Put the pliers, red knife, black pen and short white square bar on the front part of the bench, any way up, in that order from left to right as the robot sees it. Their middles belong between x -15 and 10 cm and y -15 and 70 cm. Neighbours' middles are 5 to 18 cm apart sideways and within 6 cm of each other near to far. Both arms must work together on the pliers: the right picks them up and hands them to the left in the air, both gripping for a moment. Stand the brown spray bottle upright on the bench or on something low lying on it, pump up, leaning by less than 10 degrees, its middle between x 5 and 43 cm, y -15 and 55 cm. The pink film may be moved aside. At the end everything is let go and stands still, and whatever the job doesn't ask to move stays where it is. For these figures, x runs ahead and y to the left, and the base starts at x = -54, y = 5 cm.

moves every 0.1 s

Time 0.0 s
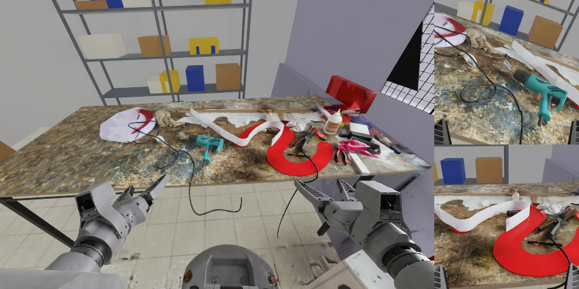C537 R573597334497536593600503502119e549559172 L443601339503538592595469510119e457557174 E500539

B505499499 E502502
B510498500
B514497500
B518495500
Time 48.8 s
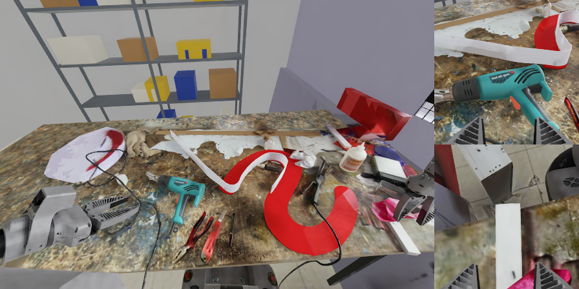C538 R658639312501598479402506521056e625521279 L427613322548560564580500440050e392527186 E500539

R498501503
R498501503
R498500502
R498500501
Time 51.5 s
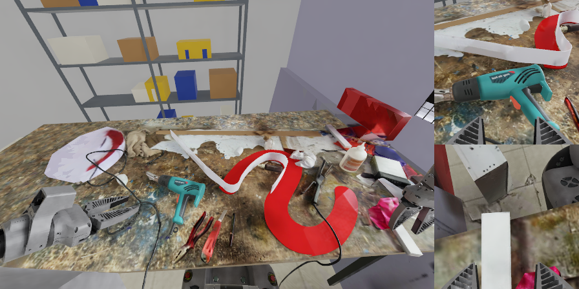C538 R654645307500598481402504521057e628522272 L427613322548560564580500440050e392527186 E500539

R502495482
R502496485498500499500
R502497491
R501498495
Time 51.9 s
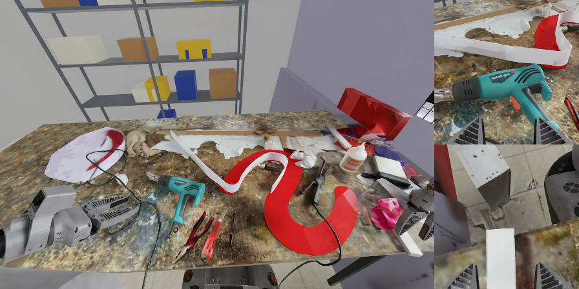C538 R654644303500598480402505521057e629522269 L427613322548560564580500440050e392527186 E500539

R501499496
R501499496
R501499497
R501499497
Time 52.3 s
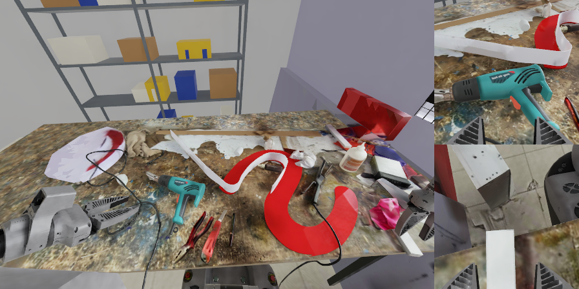C538 R654644303500598479402505521057e629522268 L427613322548560564580500440050e392527186 E500539

R501500498
hold
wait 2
R501492499501500499500
R501484500
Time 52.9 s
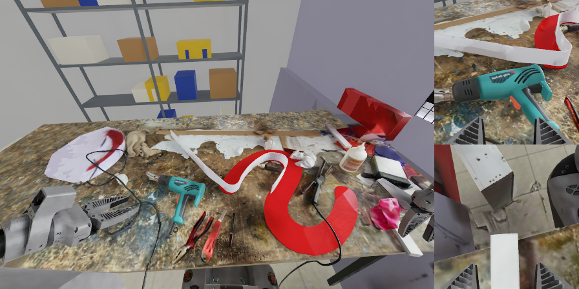C538 R655642301502598479402506521057e629521266 L427613322548560564580500440050e392527186 E500539

R498471505504501500500
R498462506505502500500
R498456514508504500500
R501454518509505499500e503477483
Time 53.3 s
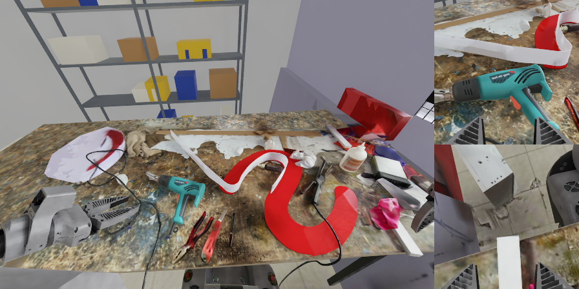C538 R656629300503598483404507525057e630518260 L427613322548560564580500440050e392527186 E500539

R508462546513508499500
R518472565515512497500
R526490560513514496500
R528499555511514495500
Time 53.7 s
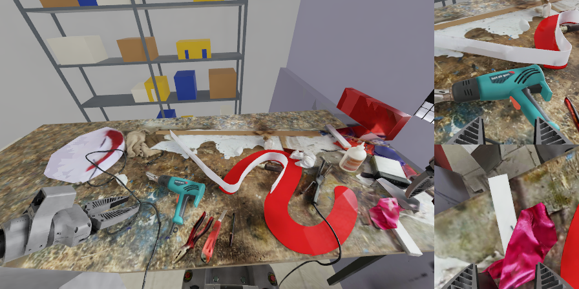C538 R661620320505600499408505540057e630512262 L427613322548560564580500440050e392527186 E500539

R524501546509512495500
R521502538507510495500
R514501528505507497500
R510501520504505498500e497508509
